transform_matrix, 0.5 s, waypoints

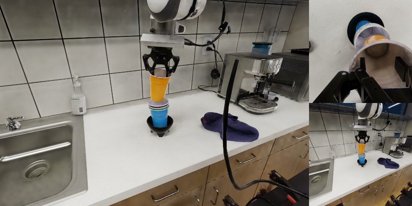R 606 87 261, 12 0 -99, 52 85 6, 50. Camera 46 371 451, 82 -38 -43, -42 -91 -1
matrix: -0.846 0.520 0.116 0.606 0.523 0.852 -0.005 0.087 -0.101 0.057 -0.993 0.261; gripper: 0.050

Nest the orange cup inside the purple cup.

matrix: -0.844 0.525 0.109 0.606 0.527 0.850 -0.014 0.089 -0.099 0.046 -0.994 0.246
